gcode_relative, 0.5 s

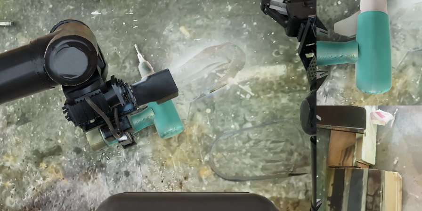R 562 -219 119, 95 15 -28, 15 -99 -1, 107. L 280 117 32, -3 -8 -100, -92 -38 6, 58. Camera 151 -1 857, 21 6 -98, 2 -100 -6

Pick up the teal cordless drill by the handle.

T2 G91 G1 X0.2 Y-0.6 Z-4.8 A-0.2 B-0.4 C-0.3 S0.0
